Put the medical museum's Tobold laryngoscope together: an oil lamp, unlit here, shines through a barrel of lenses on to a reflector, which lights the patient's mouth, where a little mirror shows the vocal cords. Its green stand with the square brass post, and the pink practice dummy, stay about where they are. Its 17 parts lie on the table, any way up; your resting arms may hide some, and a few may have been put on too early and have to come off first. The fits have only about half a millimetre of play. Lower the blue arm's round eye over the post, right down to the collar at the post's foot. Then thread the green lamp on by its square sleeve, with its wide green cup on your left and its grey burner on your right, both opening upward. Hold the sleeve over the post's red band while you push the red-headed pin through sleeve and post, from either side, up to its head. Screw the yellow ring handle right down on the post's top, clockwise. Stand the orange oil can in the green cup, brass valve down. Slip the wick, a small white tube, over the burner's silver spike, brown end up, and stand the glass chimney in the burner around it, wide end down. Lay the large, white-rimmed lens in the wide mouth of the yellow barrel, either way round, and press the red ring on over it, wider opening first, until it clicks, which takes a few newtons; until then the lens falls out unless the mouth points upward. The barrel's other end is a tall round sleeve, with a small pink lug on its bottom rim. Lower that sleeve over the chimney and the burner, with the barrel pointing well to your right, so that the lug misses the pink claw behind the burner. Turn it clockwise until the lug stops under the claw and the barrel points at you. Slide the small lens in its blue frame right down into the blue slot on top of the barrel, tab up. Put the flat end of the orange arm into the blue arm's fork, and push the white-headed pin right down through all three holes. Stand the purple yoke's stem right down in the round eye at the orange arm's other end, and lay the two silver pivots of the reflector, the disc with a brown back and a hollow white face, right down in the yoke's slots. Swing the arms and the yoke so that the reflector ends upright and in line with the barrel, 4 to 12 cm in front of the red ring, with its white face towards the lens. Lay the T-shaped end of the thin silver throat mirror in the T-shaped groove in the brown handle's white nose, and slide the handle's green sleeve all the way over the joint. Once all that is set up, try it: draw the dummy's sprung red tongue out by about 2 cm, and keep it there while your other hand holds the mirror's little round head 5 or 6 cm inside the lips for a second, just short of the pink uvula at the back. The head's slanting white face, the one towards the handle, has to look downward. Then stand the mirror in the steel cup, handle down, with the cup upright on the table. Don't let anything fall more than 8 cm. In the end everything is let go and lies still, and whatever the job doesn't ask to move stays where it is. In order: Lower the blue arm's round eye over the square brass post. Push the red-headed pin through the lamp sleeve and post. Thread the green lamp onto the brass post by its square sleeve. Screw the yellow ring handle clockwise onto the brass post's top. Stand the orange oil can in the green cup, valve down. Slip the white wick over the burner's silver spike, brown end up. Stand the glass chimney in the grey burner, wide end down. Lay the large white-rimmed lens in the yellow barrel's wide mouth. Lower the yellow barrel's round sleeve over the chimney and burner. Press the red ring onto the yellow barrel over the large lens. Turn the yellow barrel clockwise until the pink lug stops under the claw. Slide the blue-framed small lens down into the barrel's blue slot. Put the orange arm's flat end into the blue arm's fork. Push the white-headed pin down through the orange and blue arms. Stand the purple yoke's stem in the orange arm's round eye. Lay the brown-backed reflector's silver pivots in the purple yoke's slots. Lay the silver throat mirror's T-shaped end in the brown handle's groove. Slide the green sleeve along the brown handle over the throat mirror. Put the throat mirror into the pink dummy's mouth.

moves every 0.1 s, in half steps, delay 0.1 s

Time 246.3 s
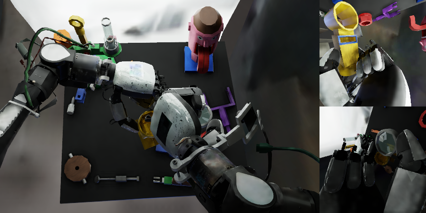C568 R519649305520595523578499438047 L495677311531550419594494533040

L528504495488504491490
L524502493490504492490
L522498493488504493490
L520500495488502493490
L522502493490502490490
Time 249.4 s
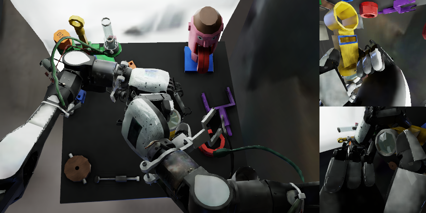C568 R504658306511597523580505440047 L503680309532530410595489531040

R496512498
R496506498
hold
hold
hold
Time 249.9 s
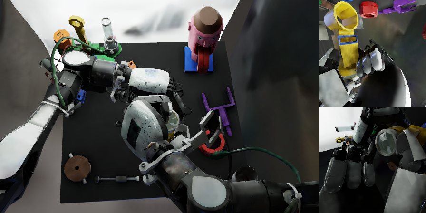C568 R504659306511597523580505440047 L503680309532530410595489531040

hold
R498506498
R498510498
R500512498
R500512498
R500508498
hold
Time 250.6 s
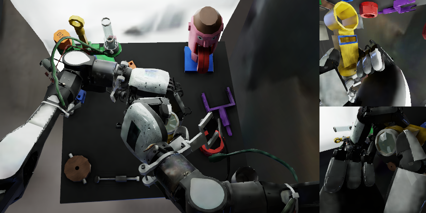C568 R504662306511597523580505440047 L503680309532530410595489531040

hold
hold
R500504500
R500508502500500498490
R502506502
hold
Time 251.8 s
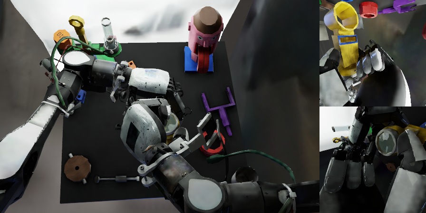C568 R503663306512597523580504440052 L503680309533530410595489531040

R500500500500500500507
R500498500500500500505
R500498500500500500505
hold
hold
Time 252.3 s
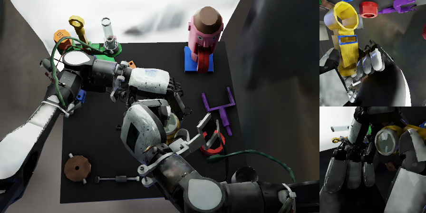C568 R504663305513597522580504440055 L503680309533530410595489531040

R498468494
R496436490
R494418490
R490416490
R492448492
R494478496
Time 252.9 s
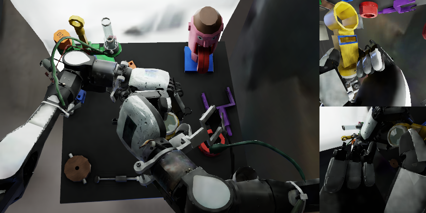C568 R503649304513596523580504440056 L503680309533530410595489531040

hold
hold
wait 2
R511506512503498514506
R523512525507494530506
R549514532507494532510
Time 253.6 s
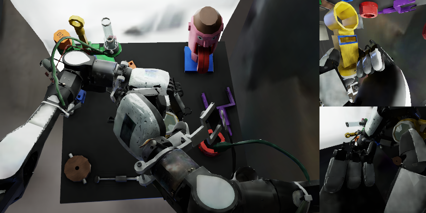C568 R502647304509597524581507442056 L503680309532530410595489531040

R572514533507498528509
R584514538503500526512
R592514542501500522511
R594524538497500518513
R598532536495500512511
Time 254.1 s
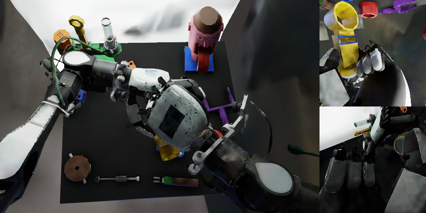C568 R512650311480594527581531451066 L503680309532530410595489531040

R573526523496500506508
R564532507494496502509
R566542499492488498508
R556540495492488498507
R558546493490488490508
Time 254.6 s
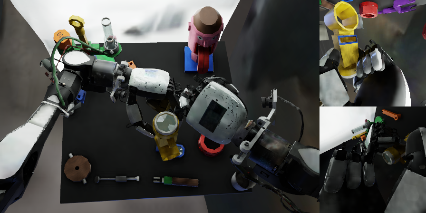C568 R525656314473594522583534455073 L503680309532530410595489531040

R555556487485484487507
R547548488489482486506
R540554490487480487507
R534564488479478487506
R522548493485484489506
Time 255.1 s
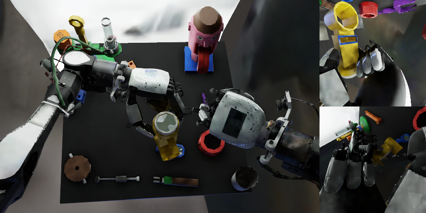C568 R537669311479598505591522464079 L503680309532530410595489531040

R510552498485482489507
R504566498480476491506
R500552498484480493505
R488554505484484493507
R480558507484482495507
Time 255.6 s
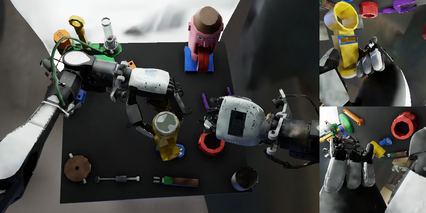C568 R541682311487599490596510475082 L503680309532530410595489531040

R476560505484480495506
R480542503488486497505
R482534499492490498505
R484532495494492500505
R488532495494494500500
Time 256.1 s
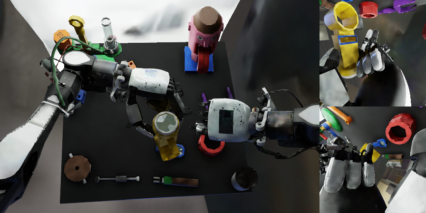C568 R538692313491598480599505484085 L503680309532530410595489531040

R490526494494496498500
R492522494
R492518496496496500500
R494518496
R496518498
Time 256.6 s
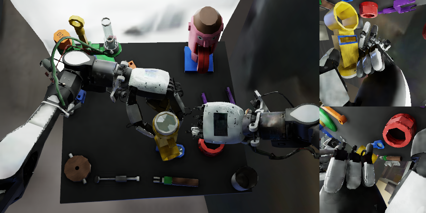C568 R536696312492597477599505486086 L503680309532530410595489531040

R494518496496498498500
R496512496
R498506498
hold
hold
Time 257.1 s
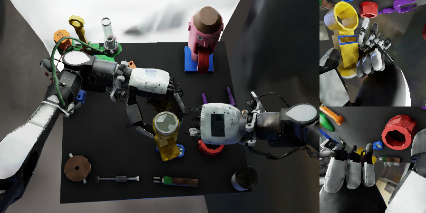C568 R535699312493597475599504487086 L503680309532530410595489531040

hold
R502518492500510500492
R499532488500518500492
R501536484496518498500
R501530486494510498500
R502526490496506498500
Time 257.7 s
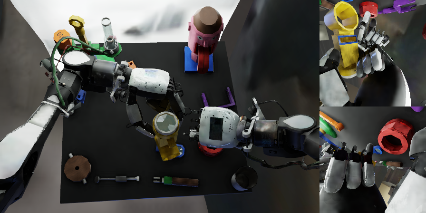C568 R535703311491597477598504479083 L503680309532530410595489531040

R502522492
R500516494
R498514494
R498514494
R498516494
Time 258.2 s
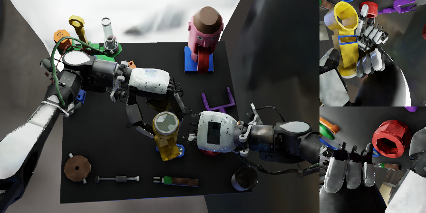C568 R535707310491597476597503477083 L503680309532530410595489531040

R498516494
R498512494498500502460
R500506496498500502460
R500502498500500500460
R500500498500500500460
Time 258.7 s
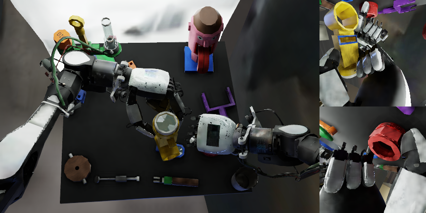C568 R535710309491597476597504477061 L503680309532530410595489531040

R500500498500500500460
R500500500500500500460
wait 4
R502468500
R502434500
R514402505506498504490
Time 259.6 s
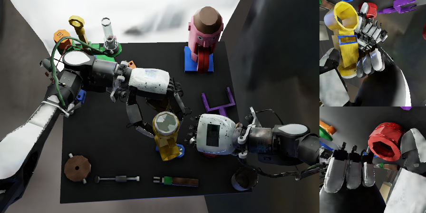C568 R534707308491596473597503477061 L503680309532530410595489531040

R530386509508496506490
R538384498508492508490
R538382492510490508490
R508388490511484512490
R474392491515476513490
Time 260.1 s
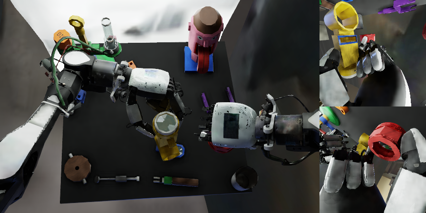C568 R538685306487595472598508482061 L503680309532530410595489531040

R452396498517474515490
R440394501521474517490
R448392506521480513490
R456388508521486511490
R449416518512492497490
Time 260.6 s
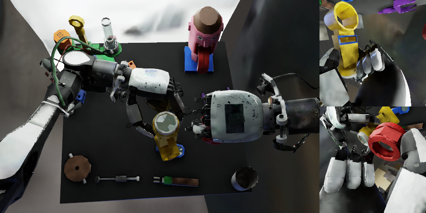C568 R528658304480596479598520501061 L503680309532530410595489531040

R435446525499496484490
R445472521501496484490
R436486511503490486490
R434500503497490486490
R436506501497490484490
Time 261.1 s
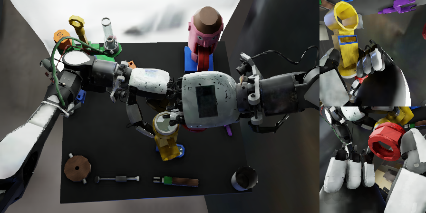C568 R517650307490597478599511504061 L503680309532530410595489531040

R442506501497490486490
R460502500500492492490
R470508499500494494490
R476514499
R482516499
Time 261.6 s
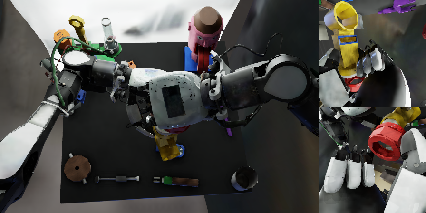C568 R508651307499597476600503509061 L503680309532530410595489531040

R486512499500498498490
R488512499
R486512499500498496490
R486512499
R488508499
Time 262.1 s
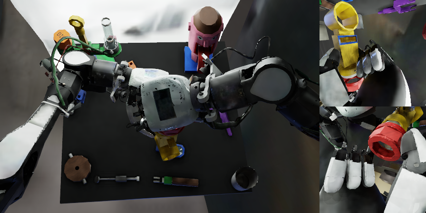C568 R505655307502597475600501510061 L503680309532530410595489531040

R492504500
hold
hold
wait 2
R500506500498500504490
R500512500496500506490
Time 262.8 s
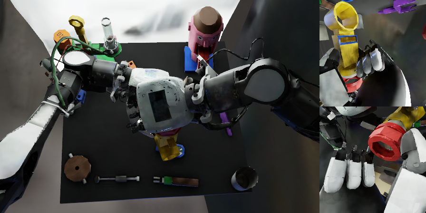C568 R503656307502597475599501511061 L503680309532530410595489531040

R502516498496500506490
R504516500
R504510500
R502510500
R502512500
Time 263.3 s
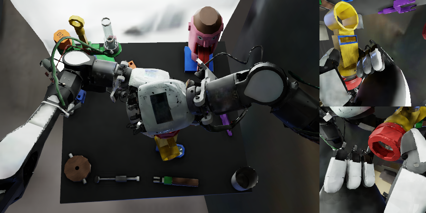C568 R503659307499597474599504511061 L503680309532530410595489531040

R502510498
R504506498
R502502500
hold
hold
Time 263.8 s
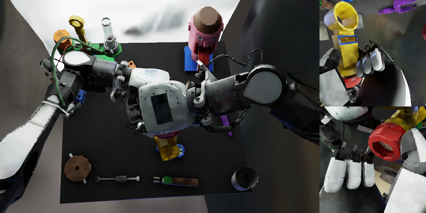C568 R503660307499597474599504511061 L503680309532530410595489531040

hold
R502502502
R504504502
R502508500
R500512500
R500514500
R500514500
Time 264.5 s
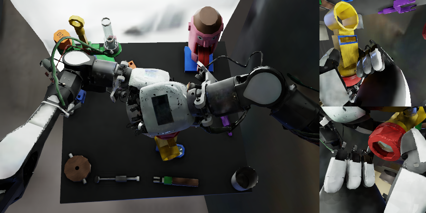C568 R503662307499597474599504511061 L503680309532530410595489531040

R502508500
hold
hold
hold
R504506498500498498490
R508510498500498496490
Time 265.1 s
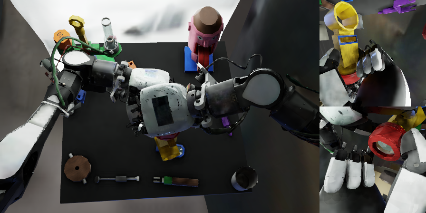C568 R503663307499597474599504511061 L503680309532530410595489531040

R510512498498498494490
R512514497498498492490
R512516495500498492490
R512516495500498492490
R510514496500498494490
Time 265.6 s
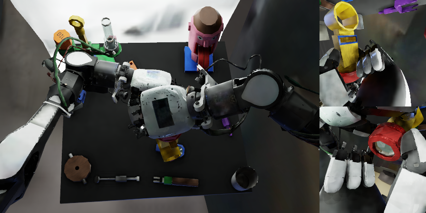C568 R504665307501596474599502512061 L504680308532530410595490530040

R510512498 L498496500
R510510498 L498496500
R510508498
R510508498
R508508500
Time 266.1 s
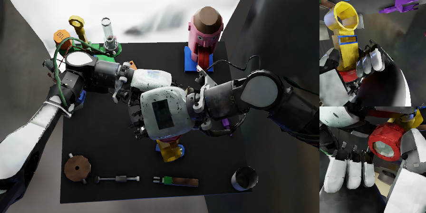C568 R504665306502597474599501512061 L504680308532530410595489530040

R508508500
R508506498
R506506498
R506506498
R506504500
R504504500
R504504500
R504504498
R504502500
R502502500
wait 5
R496500500500502502490
R492498502500502506490
R490498504500502506490
R488496505500504508490
R484494507502504510490
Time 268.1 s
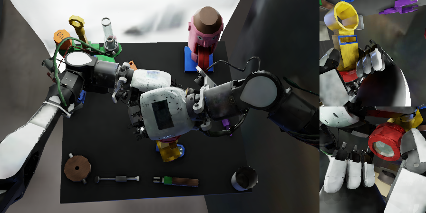C568 R504666306501597474599502512061 L504680308531530410595490530040

R486494507502504508490 L504498500
R490492504500504506490 L506498500
R490492504 L506498498
R490492504 L506498498
R490492504 L506498498
R490492504 L504498500
R490492504 L504498500
R492494502 L504498500
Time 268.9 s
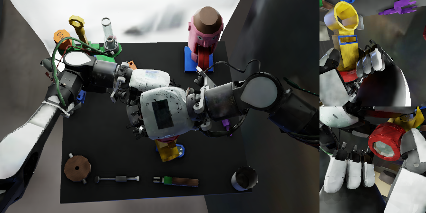C568 R503666307499597474599504511061 L503681308532530410595490530040

R494494502 L504500498
R494496502 L504500498
R494496500
R496496500
R496496500
R496496500
R496498500
hold
R498498500500500500519
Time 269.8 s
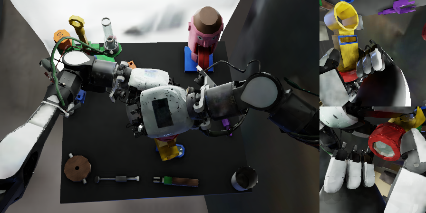C568 R503666307498597474599505510061 L503680309532530410595490531040

R500498500500500500519
R500498500500500500515
R500498500500498500509
R500500500500500500506 L498504500
R498498500500500500505 L498508500
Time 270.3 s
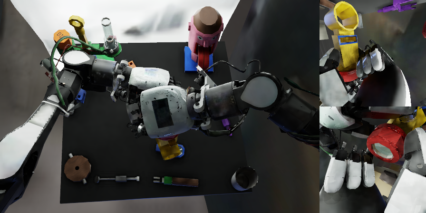C568 R503666307498597474599505510069 L504679309533529410594488531040

R498498500500500500505 L496512498
L496510498
R502470492 L496506500
R505442484
R502446490
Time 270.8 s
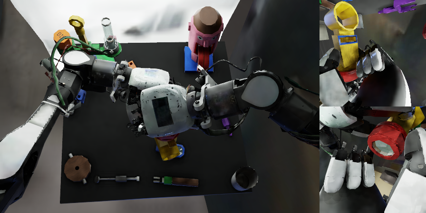C568 R504663306499596472599504509070 L503680309532530410595489531040

R506444492
R509436488
R508446492
R521462517498498510494 L480488509510494500490
R542472540491500516494 L463474520520486497490
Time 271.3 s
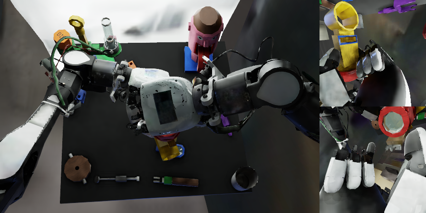C568 R504650303498596473599506511070 L503680309533531411595489531040

R546478546489504517500 L455468522520484497490
R535496556495508518491 L449464524518482497490
R525512563501510522492 L449466522520480499490
R523522563499512522494 L453464516520482497490
R533526563501518518492 L457464512520482497490
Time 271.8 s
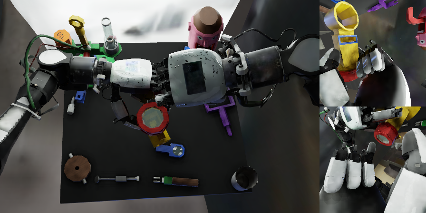C568 R511647314484595472597520511064 L496675312542544420591482538040

R543528562505520514493 L458468512520480499490
R547528560505520512495 L460468508518480501490
R547534556504522510492 L462470506520480501490
R545542554504522508493 L466472506520480501490
R542544550504520504495 L470474503518480501490
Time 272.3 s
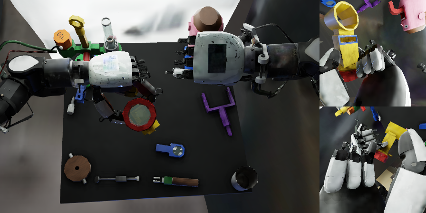C568 R518653330468593482595533499055 L489668315552557436585474546040

R524556541498516500493 L476478503518480501490
R503568532496512498494 L480480503518482503490
R487574527494508496495 L482482503518482503490
R479576517492506496494 L486484503518480505490
R472576511492504496495 L490488502516480507490
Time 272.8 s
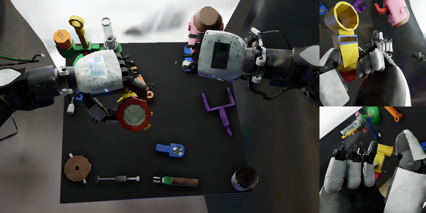C568 R523667341465593489593533487046 L485664316559568457578467553040

R474578507492504494500 L492488502516482507490
R482550503494502496500 L496490504520478509490
R488522499 L500490508523474511490
R494504500 L504492506521472515490
L506492506521472517490
